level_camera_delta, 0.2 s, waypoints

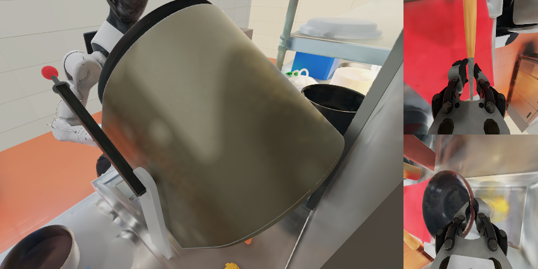R -142 647 570, 74 65 -16, -51 40 -76, 6. L 7 616 938, -41 91 2, -63 -30 72, 11. Camera 846, 0 60 80, 100 0 0

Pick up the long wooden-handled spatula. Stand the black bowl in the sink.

R482522476499503501495 L495496485503502502489
